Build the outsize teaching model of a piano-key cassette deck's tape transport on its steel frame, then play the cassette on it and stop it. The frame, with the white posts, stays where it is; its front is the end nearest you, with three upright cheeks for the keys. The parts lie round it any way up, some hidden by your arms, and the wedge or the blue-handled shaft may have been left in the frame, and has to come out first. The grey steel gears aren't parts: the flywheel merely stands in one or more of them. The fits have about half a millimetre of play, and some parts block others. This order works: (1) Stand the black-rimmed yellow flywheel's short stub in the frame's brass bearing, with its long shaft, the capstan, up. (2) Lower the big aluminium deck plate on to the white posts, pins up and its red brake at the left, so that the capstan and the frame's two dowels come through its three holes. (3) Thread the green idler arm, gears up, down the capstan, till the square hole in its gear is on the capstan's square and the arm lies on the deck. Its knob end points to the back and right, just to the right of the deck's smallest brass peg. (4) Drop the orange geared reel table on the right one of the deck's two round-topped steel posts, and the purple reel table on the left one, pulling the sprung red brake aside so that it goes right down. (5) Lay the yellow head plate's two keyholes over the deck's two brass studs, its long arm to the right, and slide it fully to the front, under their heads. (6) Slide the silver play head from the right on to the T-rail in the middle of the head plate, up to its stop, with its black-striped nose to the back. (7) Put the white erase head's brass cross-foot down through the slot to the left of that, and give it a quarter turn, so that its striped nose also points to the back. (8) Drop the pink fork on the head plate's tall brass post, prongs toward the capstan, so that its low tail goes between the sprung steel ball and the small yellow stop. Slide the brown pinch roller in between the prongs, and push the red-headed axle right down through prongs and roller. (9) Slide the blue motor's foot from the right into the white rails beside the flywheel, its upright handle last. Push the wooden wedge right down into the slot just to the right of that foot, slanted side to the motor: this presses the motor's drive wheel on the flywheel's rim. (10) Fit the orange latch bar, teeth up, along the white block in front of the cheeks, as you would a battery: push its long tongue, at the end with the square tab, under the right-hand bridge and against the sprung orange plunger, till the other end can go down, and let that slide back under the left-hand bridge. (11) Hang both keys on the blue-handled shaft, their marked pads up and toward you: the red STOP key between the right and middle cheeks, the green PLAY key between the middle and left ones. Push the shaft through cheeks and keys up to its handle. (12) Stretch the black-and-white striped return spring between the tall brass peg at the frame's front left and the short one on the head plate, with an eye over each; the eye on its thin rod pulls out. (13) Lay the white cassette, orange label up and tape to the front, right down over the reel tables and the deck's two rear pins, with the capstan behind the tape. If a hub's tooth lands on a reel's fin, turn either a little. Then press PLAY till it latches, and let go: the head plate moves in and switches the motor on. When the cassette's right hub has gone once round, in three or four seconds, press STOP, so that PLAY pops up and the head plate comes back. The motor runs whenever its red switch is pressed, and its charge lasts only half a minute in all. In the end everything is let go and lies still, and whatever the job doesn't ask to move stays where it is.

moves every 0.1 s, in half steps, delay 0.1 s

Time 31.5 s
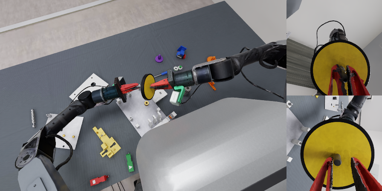C568 R510624311411545498455411498020 L496634318596480522472416547008

R558472507
R559472509
R554474510
R534486508
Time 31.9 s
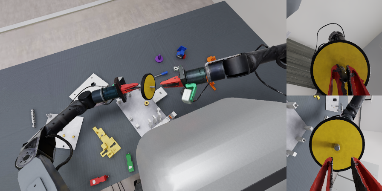C568 R519619311411545497455411497020 L496634318596480522472417547008

R515494506
R504502502
hold
R502502496
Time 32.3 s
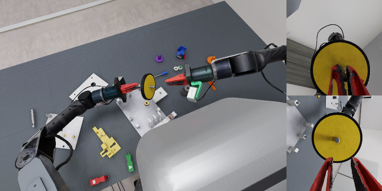C568 R522618312411545499455411498020 L496634318596480522472417547008

hold
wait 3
R508514512493510495500 L503504499505502509492
R515524526484518491500 L505510498511504515492
R531546550471534486519 L506518500519508527492
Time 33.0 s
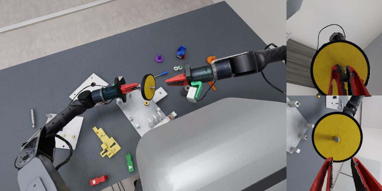C568 R522618313411546500454411502020 L497634318596482520475414545008

R542564570458548480519 L507524503523508533492
R554580590451560477511 L511528505529510540492
R558584596449566477500 L516530504531510545492
R561588597449568477500 L517532507532510548492
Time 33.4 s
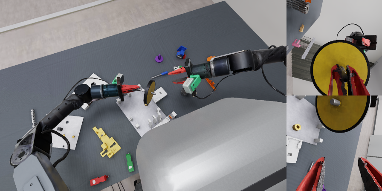C568 R530630326420559513451425544039 L497640317599505512501405530008

R558588594448568478500 L517528505533510546492
R557588591450570479500 L517528505533510546492
R554588588452570480500 L517528507533510546492
R553588587453572483500 L516526509535510547492
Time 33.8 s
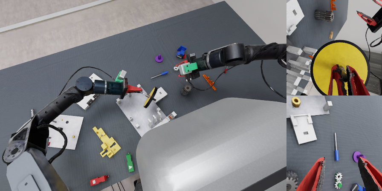C568 R542647345439576523476455586039 L499646317593536508535407507008

R552588589455572483500 L518526510535510545492
R551588586458574482500 L518526510536512543492
R549588585460574481500 L520526510536512543492
R542582576464566483500 L520524510537510546492
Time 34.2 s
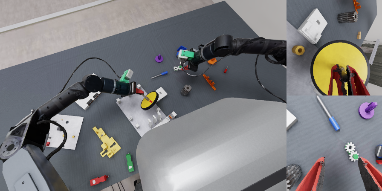C568 R554663363462589524523485596039 L500653317577563512564425483008

R537574567469560485500 L521522511538512544492
R524554547479544489500 L523520512539514542492
R513540531486530492500 L523522512539514542492
R503522514491516496500 L526520511539514542492
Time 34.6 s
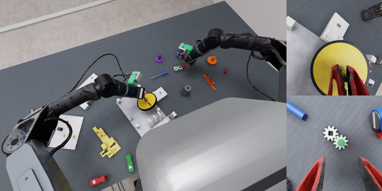C568 R562674375477596518557498582039 L501659318553582523583457463008

R500512504496506498500 L527522507537514541492
R500506500 L530520506532514533492
R503504499 L529516508528514527492
R503504499 L524518510520508515492
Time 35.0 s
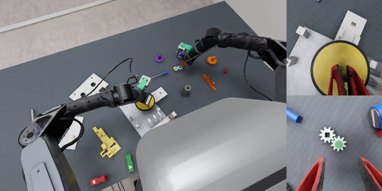C568 R562676376479596517560499580039 L503664318530588537587491451008

R502504501 L518520510511504505492
L514512508507502499492
L510502513507502499492
L508494516507502499492
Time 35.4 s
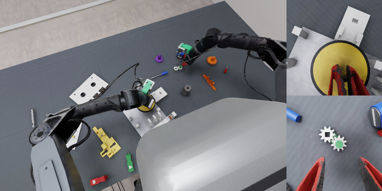C568 R562676376479596516560500580039 L504668317526588539586497449008

L508494516508502497492
L509494515508502497492
L507494514507502499492
L504496510
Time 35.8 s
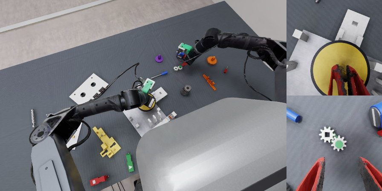C568 R562676376479596516560500580039 L505667318526588540586498449008

L504498506
L503496503
L501498503
hold
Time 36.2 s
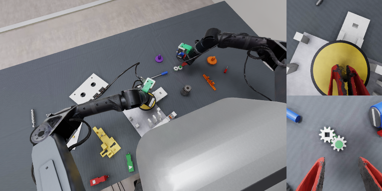C568 R562677376479596516560500580039 L505667319527587541586498448008

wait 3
L502494501503500499492
L506488500505502498492
L504488500
L501496498
L496500498
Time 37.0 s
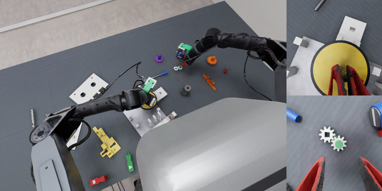C568 R562677376479596516560500580039 L507665319528586543585499447008

L496500498
L496500498
L496500498
L496502498
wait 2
L496508498
L496514498
L497518497497498501492
L497516497
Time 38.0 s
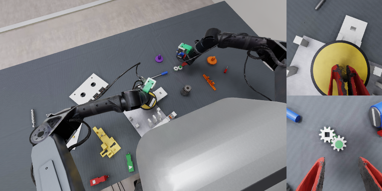C568 R562677376479596516560500580039 L506666319528586543585499447008

L497514501
L499512502
L499514502
L500516500
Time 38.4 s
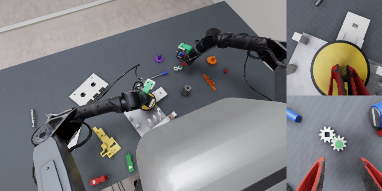C568 R562677376479596516560500580039 L506669319527586543586499448008

L500522500
L501524498
L501522498
L500520500
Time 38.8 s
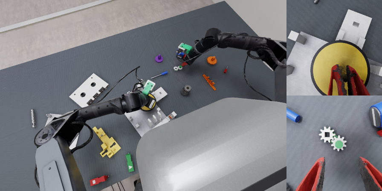C568 R562677376479596516560500580039 L506672319527586543585499448008

L500514500
L500508500
L500506500
L500504500
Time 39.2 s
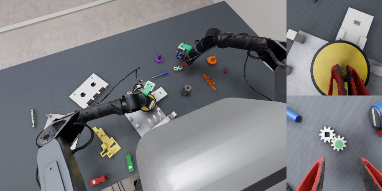C568 R562677376479596516560500580039 L506673319528586543585499448008

L501504498
L501504498
L501504498
L501504498
L501504498
L501504498
hold
L501502498500500500514
L501502498500500500514
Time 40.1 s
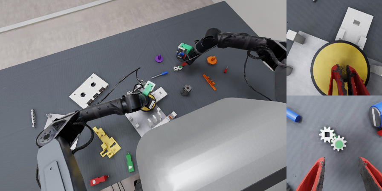C568 R562677376479596516560500580039 L506673319527586543585499447009

L501502498500500500511
hold
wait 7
L496486494
L490472487
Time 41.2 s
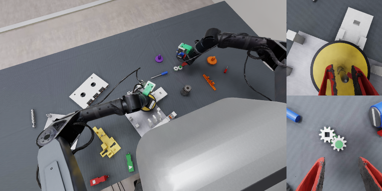C568 R562677376479596516560500580039 L506673319527586543585499447020

L484458482
L472456480
L447472476497494501500
L426488474495492502500
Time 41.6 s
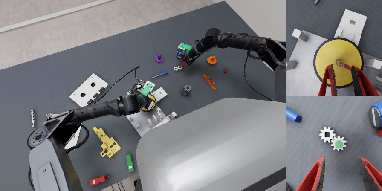C568 R562677376479596516560500580039 L504666315528586543585499447020

L390506467492486503521
L368514462492484503521
L352516460491482505512
L349518457490480504500
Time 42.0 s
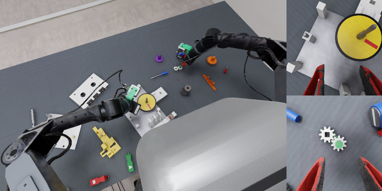C568 R562677376479596516560500580039 L485667309523588541588499453041

L352518455490482502500
L352518454492482503500
L352518454491480505500
L353518452490480504500
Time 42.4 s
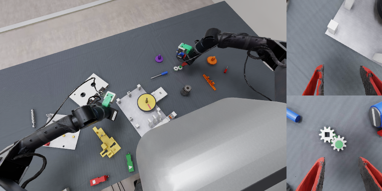C568 R562677376479596516560500580039 L459670301517591538592498462041

L354518454490480502500
L352518454490480502500
L353518452490480504500
L355516453490480504500
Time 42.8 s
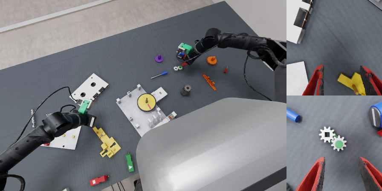C568 R562677376479596516560500580039 L432674292512593534596498471041

L356516451492480503500
L356516451492480503500
L364516452492480503500
L374514458492482503500
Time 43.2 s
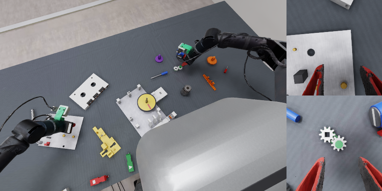C568 R562677376479596516560500580039 L406677284506595529598500481041

L407510468493486501500
L434506477496490500500
L469502487
L489500495
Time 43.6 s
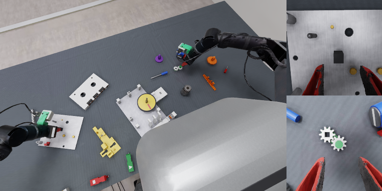C568 R562677376479596516560500580039 L389679279503597525599500488041

hold
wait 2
L500520500500498500492
L498542504502496501492
L501552507500498500495
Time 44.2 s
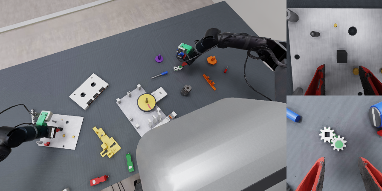C568 R562677376479596516560500580039 L388682278503597526599500490036

L507548514
L506534516
L506526511
L503514508
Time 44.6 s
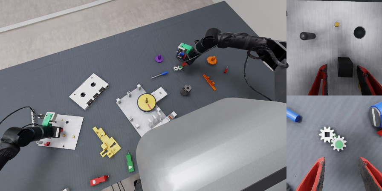C568 R562677376479596516560500580039 L389690279503597526600500491034

L502506505
L500502504500502500466
L501500503500500500466
L503500503500500500480
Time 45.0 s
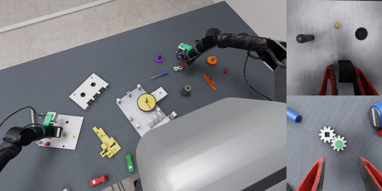C568 R562677376479596516560500580039 L389691280503597526600500490018

L501500503501502503484
L501500503502500501484
L499500502500500500484
hold
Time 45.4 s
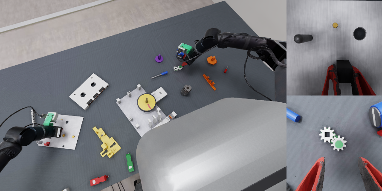C568 R562677376479596516560500580039 L389691280503597525600500490016

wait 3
L502486501
L503474499
L526466506500506500490
L545458517502510501490
L567446532504514500490
L582440538504518500490
